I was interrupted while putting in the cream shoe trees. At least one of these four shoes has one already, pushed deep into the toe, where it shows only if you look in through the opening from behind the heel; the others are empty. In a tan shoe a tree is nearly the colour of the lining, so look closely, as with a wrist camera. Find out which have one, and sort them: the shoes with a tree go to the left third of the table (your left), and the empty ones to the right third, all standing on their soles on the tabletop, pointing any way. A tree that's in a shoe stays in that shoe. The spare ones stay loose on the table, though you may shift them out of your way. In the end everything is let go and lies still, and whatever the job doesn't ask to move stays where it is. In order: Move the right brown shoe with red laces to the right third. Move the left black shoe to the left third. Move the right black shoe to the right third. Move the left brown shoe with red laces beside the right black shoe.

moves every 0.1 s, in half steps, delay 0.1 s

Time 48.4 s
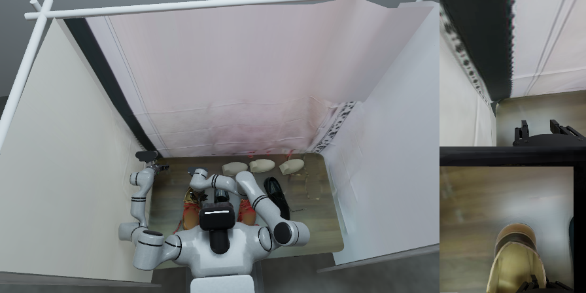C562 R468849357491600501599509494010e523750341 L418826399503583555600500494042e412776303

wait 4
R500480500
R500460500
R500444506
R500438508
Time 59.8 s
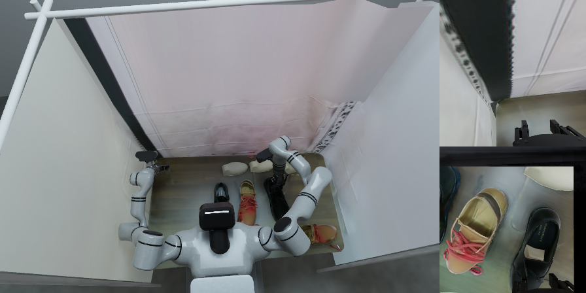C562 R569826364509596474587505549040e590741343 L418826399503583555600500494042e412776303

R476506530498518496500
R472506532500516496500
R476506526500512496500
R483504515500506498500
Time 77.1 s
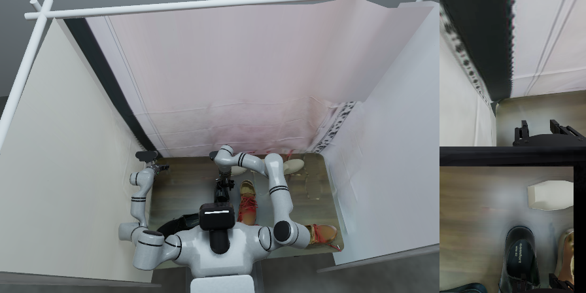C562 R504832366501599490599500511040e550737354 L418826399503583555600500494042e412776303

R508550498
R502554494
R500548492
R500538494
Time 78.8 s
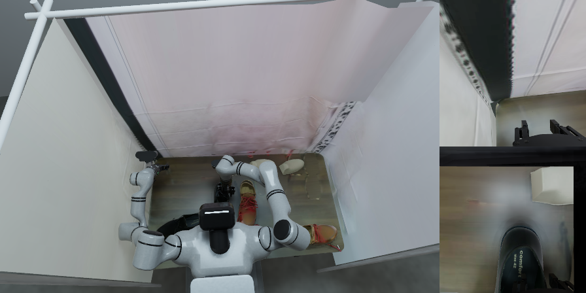C562 R505852365501599490599500511040e547748351 L418826399503583555600500494042e412776303

R500500500500500500460
R500500500500500500473
R500500500500500500492
R498500500500500500493
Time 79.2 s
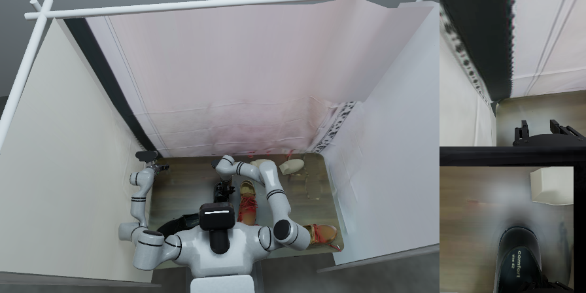C562 R505852365501599490599500511008e547748351 L418826399503583555600500494042e412776303

R498500500500500500492
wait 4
R500474500
R500450500
R500432502
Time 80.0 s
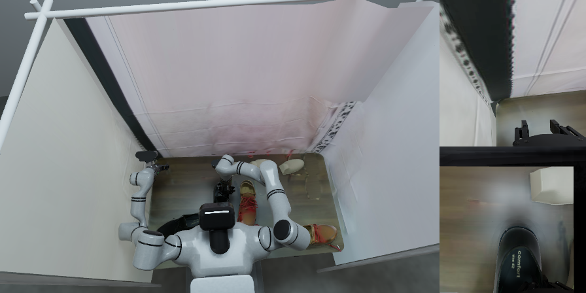C562 R505849364501599490599500511008e548746351 L418826399503583555600500494042e412776303

R500424504
R500420504
R502420506
R502452504
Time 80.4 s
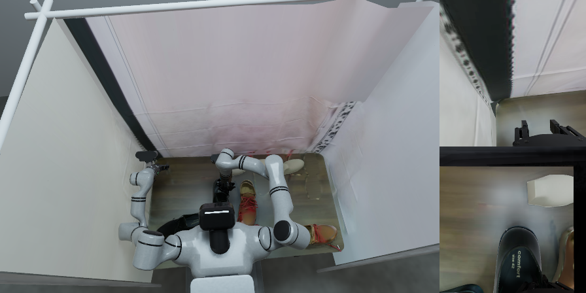C562 R505834364501599490599500511008e551739354 L418826399503583555600500494042e412776303

R502484504
hold
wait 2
R504476498498494500492
R508454498498486500492
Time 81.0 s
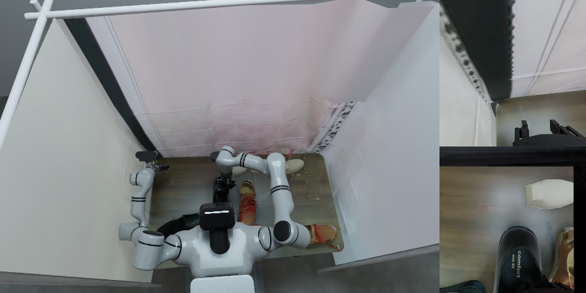C562 R505829365502599490599500512008e552735355 L418826399503583555600500494042e412776303

R520454501500484500492
R534462500502484500492
R554480497500480500492
R568494494500478500492
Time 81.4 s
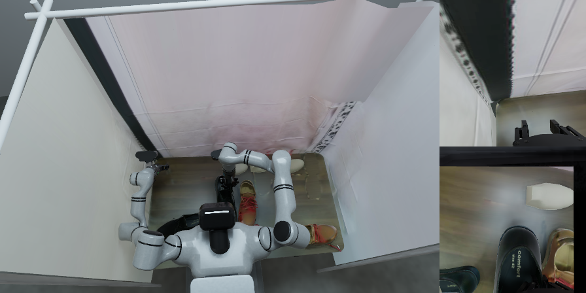C562 R510821364503599490597500526008e557731355 L418826399503583555600500494042e412776303

R562500496500484500492
R562500496500480500492
R568500496500476500492
R562500496500480498492
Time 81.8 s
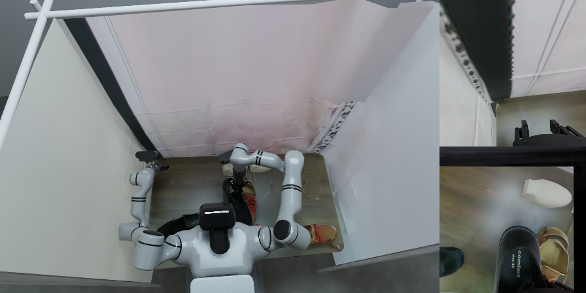C562 R523820362504599490591501542008e568729354 L418826399503583555600500494042e412776303

R562500498502480498492
R568500494500474500492e559504480
R560502496500480500492e547506481
R560502496500482498492
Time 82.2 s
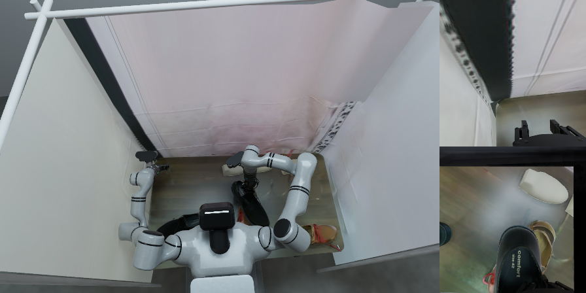C562 R535820361506599491582500558008e579729351 L418826399503583555600500494042e412776303

R564500494500474500492
R554500497500482500492
R554500497502482500492
R564500496502472500492
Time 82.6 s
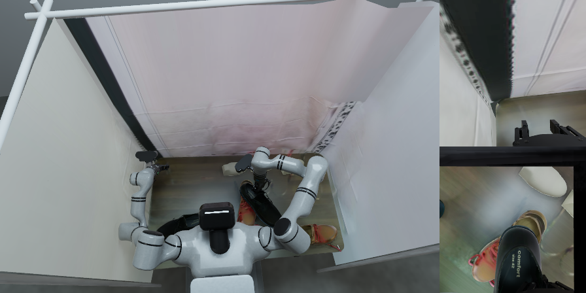C562 R546821360507599492571501571008e588728347 L418826399503583555600500494042e412776303

R556500495500480498492
R554500497500482498492
R562500494500472500492
R556500495500482498492
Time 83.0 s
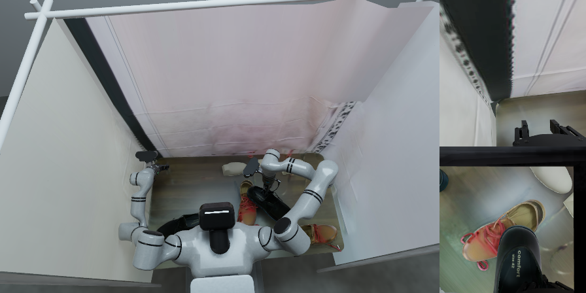C562 R558821359508599494555501584008e596725341 L418826399503583555600500494042e412776303

R554498497502484500492
R562500496502472502492
R560500494500482498492e532498464
R558502494500484498492e530500464
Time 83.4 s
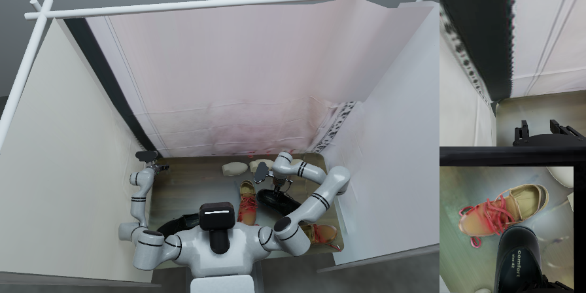C562 R569821358509599495539501592008e604722334 L418826399503583555600500494042e412776303

R564504492500474500492
R560504492500484496492
R556510497502484498492
R562520496502474500492
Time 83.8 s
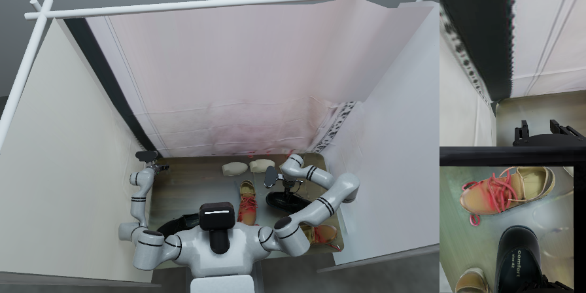C562 R580822357510599497524501597008e609721327 L418826399503583555600500494042e412776303

R558516492500484498492
R552526493500486498492
R554538493500478498492
R548530491500486498492
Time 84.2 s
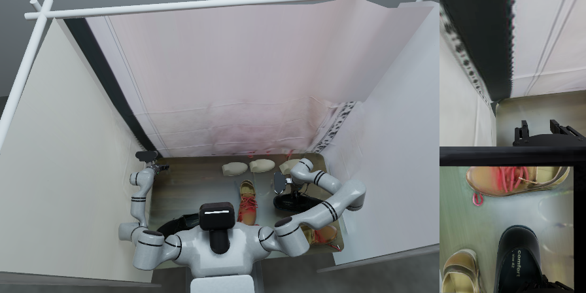C562 R590826356510600499507500600008e613721321 L418826399503583555600500494042e412776303

R534534494500488498492
R534546496500482500492
R528556494498482500492
R520556495500486498492
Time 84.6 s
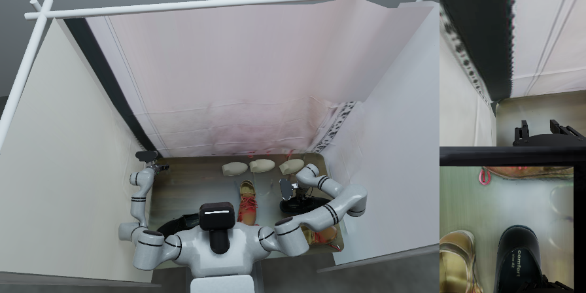C562 R597835355510599500494500600008e614724317 L418826399503583555600500494042e412776303

R506534498500492500492
R504530496e500532494
R504534500e498536496
R502536496
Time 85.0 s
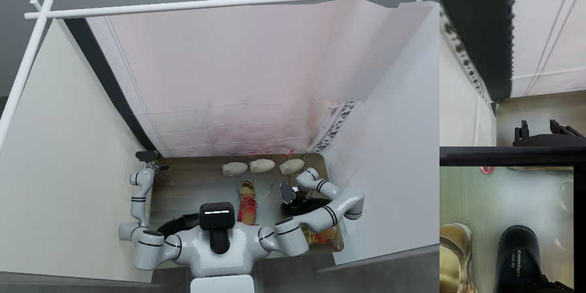C562 R598841355510599501489500599008e614730317 L418826399503583555600500494042e412776303

R502528498
R502522498
R504518498
R504518498
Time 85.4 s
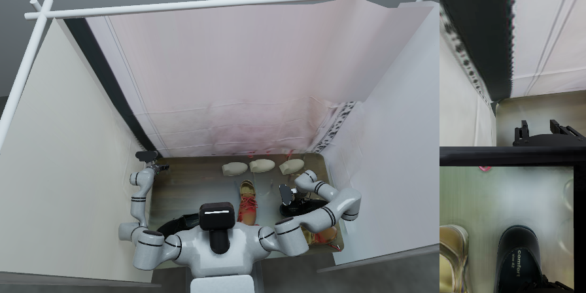C562 R598848355510600501489500599008e613735317 L418826399503583555600500494042e412776303

R504516498
R504516498
R504516498
R506510498
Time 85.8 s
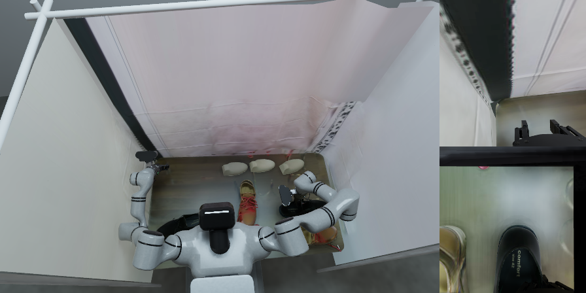C562 R598851355510600501489500599008e613737317 L418826399503583555600500494042e412776303

R506504496
R506502496
R506502496
R506502496
R506502496
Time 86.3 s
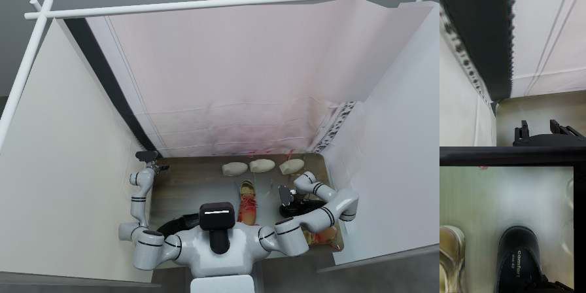C562 R598851355510600501489500599008e613738317 L418826399503583555600500494042e412776303

hold
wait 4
R500500500500500500533
R500500500500500500533
R498500502500500500526
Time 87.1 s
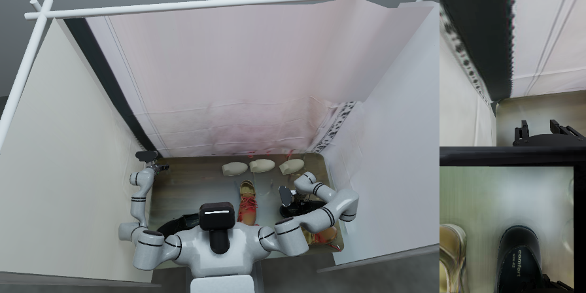C562 R599852354510599501489500599024e613738317 L418826399503583555600500494042e412776303

R498500502500500500508
hold
hold
hold
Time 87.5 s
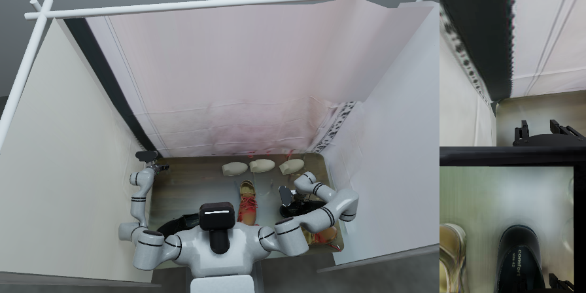C562 R599852355511599501489500599041e613737317 L418826399503583555600500494042e412776303

hold
R496464498
R492428498
R496418506502504498500
R498426504502510498500
R488442507500520498500
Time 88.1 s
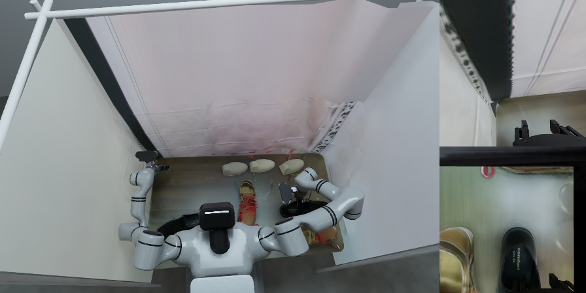C562 R597839354510599500492501600041e614730317 L418826399503583555600500494042e412776303

R481454509498528498500
R467464514500528498500
R461468514500530498500
R455476515498530500500
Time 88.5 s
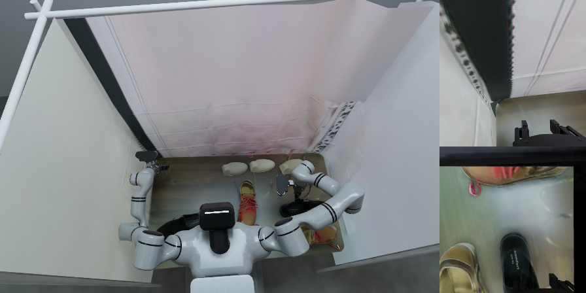C562 R592830356512599497514501599041e612726321 L418826399503583555600500494042e412776303

R455482517498532500500
R453488515500532498500e476524536
R453490515500532498500e474526534
R455496513498530500500
